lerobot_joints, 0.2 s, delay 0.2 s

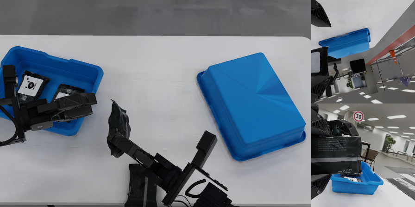R joints 2 -34 41 -121 -96 6 -8, 375 80 195, 59 80 -14, 12 -26 -96, 72. L joints -18 54 -24 -92 111 50 -16, 461 141 199, 40 -89 -22, -17 -30 94, 93. Camera 129 -21 845, 46 2 -89, 5 -100 0
{"right_j1.pos": 2.4, "right_j2.pos": -33.9, "right_j3.pos": 40.9, "right_j4.pos": -121.0, "right_j5.pos": -95.6, "right_j6.pos": 5.9, "right_j7.pos": -7.8, "right_grip.pos": 68, "left_j1.pos": -17.6, "left_j2.pos": 54.0, "left_j3.pos": -24.3, "left_j4.pos": -92.0, "left_j5.pos": 111.2, "left_j6.pos": 50.0, "left_j7.pos": -16.4, "left_grip.pos": 87}

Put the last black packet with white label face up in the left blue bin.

{"right_j1.pos": 3.9, "right_j2.pos": -31.2, "right_j3.pos": 38.4, "right_j4.pos": -115.6, "right_j5.pos": -101.2, "right_j6.pos": 4.8, "right_j7.pos": 7.8, "right_grip.pos": 30, "left_j1.pos": -10.7, "left_j2.pos": 49.8, "left_j3.pos": -23.0, "left_j4.pos": -95.0, "left_j5.pos": 115.9, "left_j6.pos": 46.3, "left_j7.pos": -22.7, "left_grip.pos": 86}
